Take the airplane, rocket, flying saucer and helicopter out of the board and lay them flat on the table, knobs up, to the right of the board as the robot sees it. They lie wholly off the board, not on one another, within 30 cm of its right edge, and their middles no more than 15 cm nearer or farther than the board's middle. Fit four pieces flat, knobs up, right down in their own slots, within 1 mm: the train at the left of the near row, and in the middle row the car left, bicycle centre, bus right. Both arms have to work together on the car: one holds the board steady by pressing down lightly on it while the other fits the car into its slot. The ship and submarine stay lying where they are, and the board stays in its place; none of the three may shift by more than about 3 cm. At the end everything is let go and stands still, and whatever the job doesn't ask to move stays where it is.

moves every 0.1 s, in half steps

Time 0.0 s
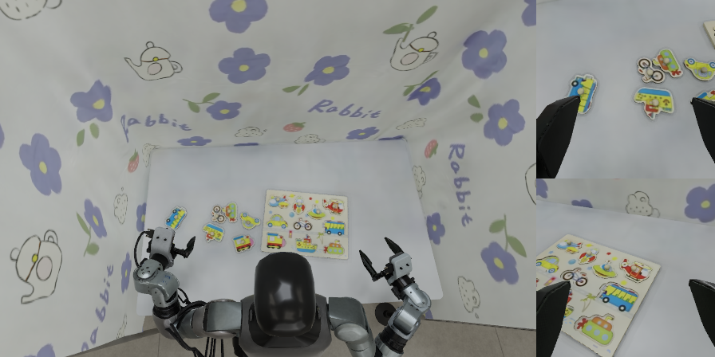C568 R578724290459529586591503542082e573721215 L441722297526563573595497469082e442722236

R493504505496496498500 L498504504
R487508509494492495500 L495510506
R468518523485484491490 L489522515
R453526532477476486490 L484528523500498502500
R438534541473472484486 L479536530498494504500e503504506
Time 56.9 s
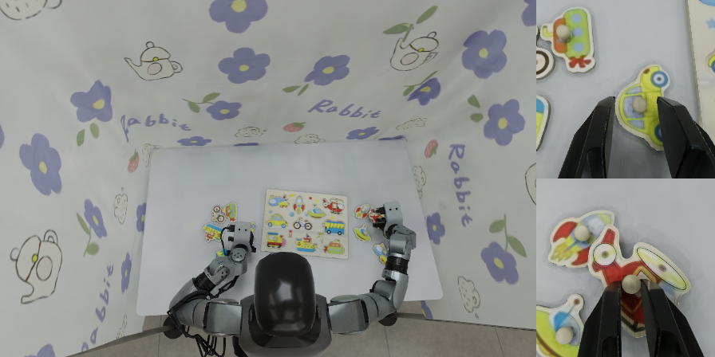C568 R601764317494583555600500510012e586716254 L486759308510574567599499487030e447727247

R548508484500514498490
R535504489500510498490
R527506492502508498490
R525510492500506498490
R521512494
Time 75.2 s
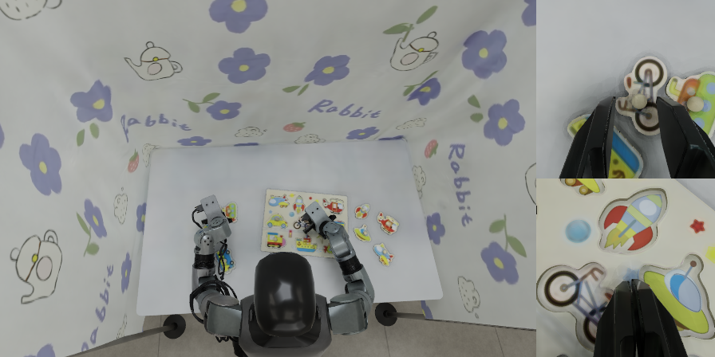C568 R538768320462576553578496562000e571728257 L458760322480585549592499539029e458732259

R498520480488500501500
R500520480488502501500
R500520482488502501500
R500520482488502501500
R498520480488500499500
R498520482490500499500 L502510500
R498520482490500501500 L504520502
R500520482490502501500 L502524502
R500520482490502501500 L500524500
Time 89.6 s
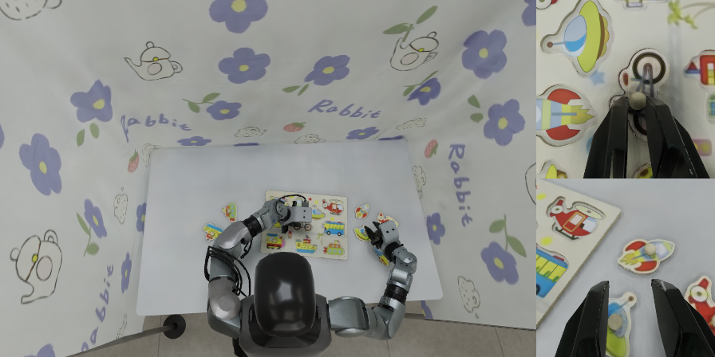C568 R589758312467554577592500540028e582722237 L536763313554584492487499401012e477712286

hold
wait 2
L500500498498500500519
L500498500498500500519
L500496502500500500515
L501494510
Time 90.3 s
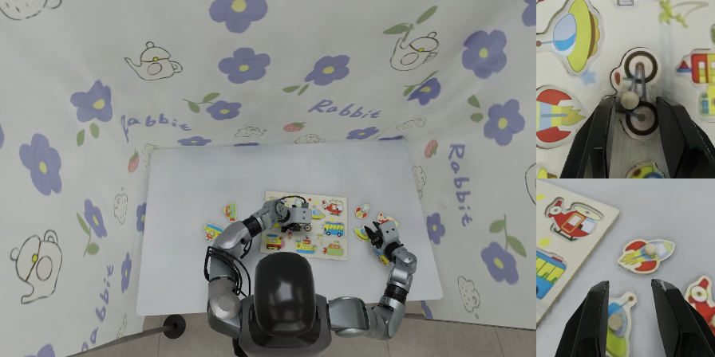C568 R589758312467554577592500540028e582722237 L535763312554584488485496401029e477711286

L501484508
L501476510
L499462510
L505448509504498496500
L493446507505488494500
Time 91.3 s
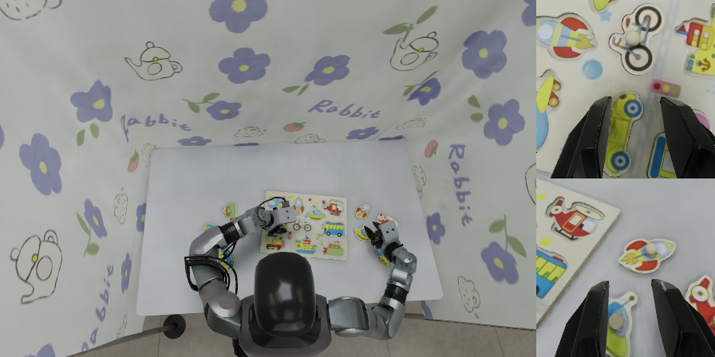C568 R588758312466554577591500541028e582722237 L520757310555584504515495401036e460711281

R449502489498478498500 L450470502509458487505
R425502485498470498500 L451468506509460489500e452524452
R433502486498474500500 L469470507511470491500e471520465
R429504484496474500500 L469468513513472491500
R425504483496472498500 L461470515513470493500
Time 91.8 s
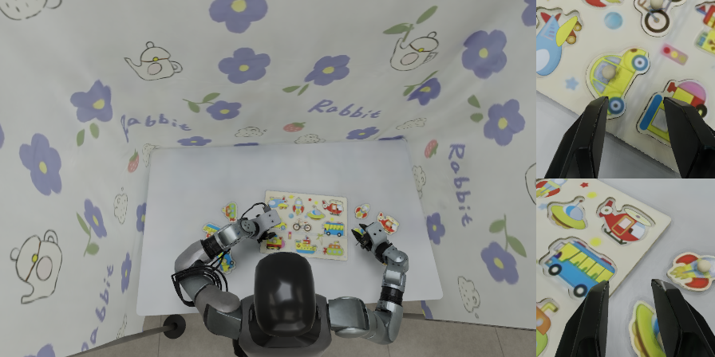C568 R575758309453556569582499557028e582722234 L509756308554581520540496409040e450715272

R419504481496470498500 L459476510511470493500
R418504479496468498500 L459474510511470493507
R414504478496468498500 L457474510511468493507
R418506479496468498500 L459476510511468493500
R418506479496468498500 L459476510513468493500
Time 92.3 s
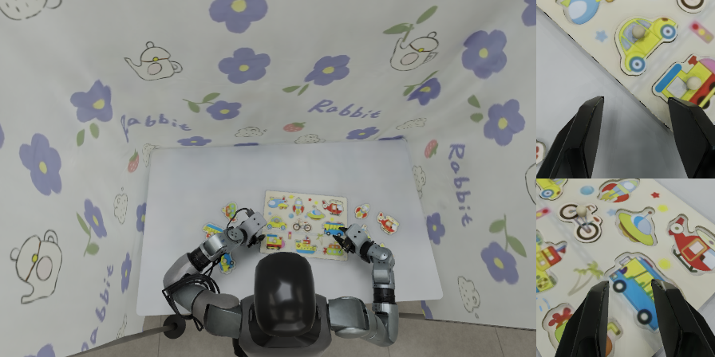C568 R559758304440558555567499574028e581723234 L499756307550580533560496420046e443717262

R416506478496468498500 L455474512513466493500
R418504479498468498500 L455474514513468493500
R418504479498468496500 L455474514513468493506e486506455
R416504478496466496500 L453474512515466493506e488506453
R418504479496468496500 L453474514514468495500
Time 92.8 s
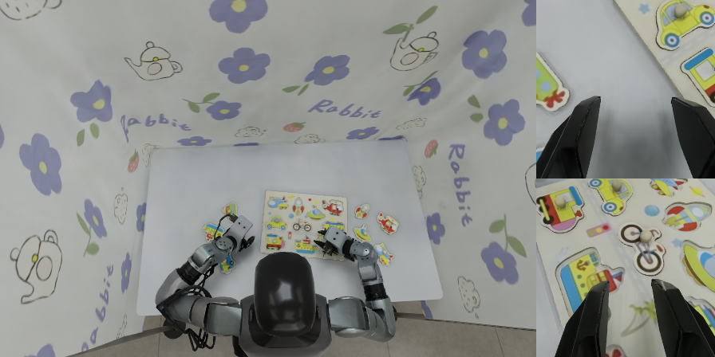C568 R542758299430560539547499588028e581724237 L488755306542578546577496437052e440717251

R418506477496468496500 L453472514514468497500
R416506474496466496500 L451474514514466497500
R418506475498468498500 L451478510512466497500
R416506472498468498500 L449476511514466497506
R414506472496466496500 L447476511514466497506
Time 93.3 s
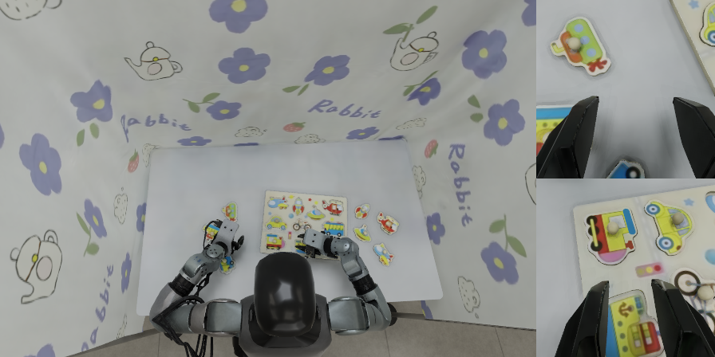C568 R525759295425563521525498597028e579726244 L477754305530576557590497457056e438716242

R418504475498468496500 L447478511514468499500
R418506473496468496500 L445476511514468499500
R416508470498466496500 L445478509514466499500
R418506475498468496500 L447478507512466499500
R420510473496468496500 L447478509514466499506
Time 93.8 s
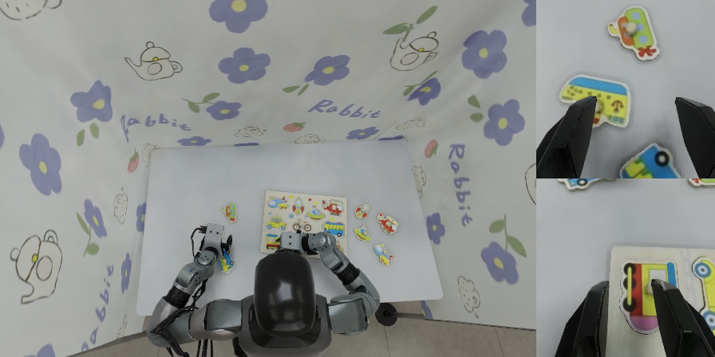C568 R510759291424565504504498600028e573728254 L467753304517574565597498477057e438715234

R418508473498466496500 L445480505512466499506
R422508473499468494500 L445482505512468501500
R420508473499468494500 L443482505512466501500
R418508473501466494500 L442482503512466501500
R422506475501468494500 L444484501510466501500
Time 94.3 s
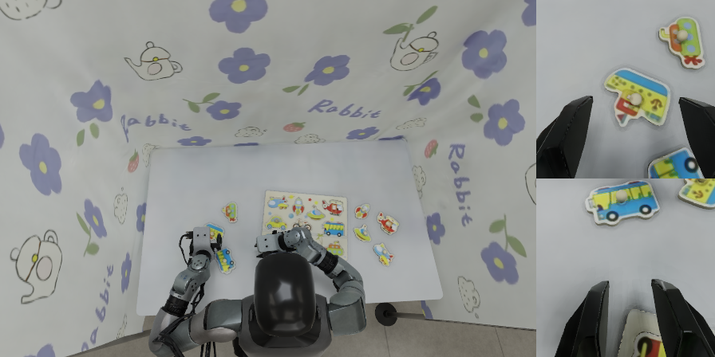C568 R493760286428568485479499598028e561728266 L455751303500570571600498502063e440716228

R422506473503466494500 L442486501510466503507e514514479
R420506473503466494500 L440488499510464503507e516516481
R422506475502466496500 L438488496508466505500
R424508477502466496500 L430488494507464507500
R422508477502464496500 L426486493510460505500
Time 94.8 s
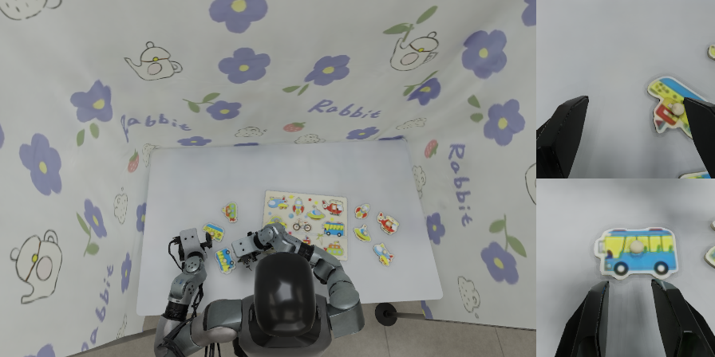C568 R477761282435570470456499590028e547725273 L444751302482568571597499526069e442719224

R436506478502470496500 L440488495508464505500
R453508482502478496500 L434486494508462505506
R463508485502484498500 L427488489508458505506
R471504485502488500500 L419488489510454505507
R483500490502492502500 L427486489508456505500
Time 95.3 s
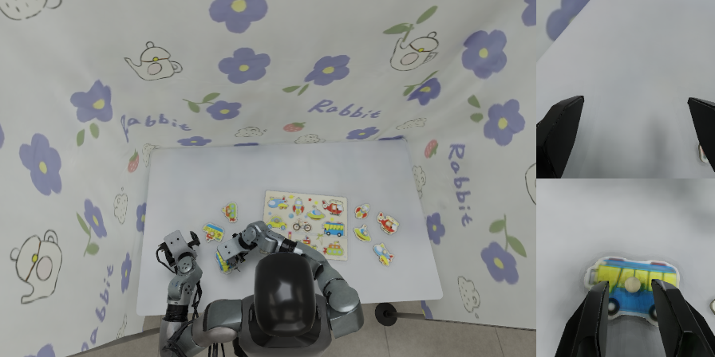C568 R470763280441572463446500584028e536721276 L430750299461565565586499551077e445721223

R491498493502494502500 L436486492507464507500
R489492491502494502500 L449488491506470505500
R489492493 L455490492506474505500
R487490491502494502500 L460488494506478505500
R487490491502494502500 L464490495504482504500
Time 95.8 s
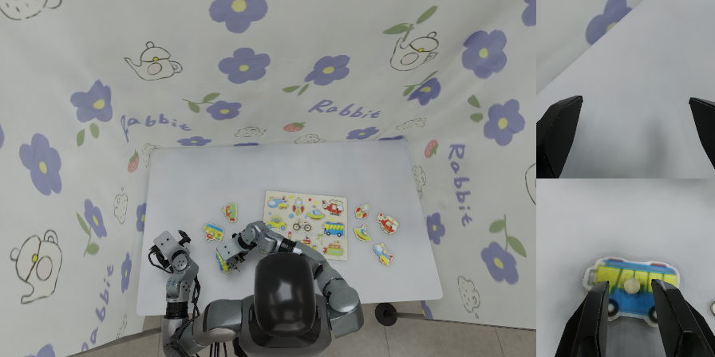C568 R469763279442572462445500584028e536721276 L422750298450564558575499566078e446724225

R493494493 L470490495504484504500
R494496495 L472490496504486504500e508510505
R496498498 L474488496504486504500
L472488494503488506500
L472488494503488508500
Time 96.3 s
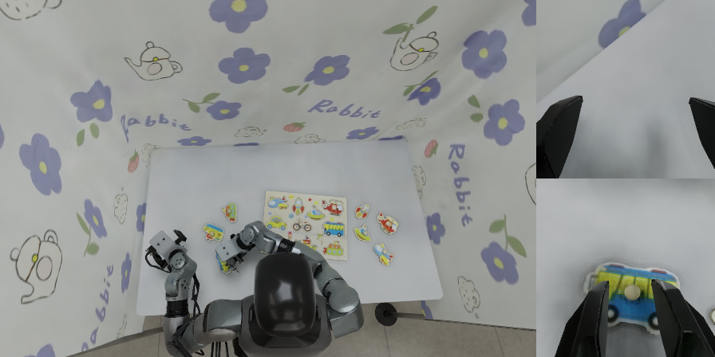C568 R469763279442572462444499583028e535720276 L419750298446563555571499571078e447725226

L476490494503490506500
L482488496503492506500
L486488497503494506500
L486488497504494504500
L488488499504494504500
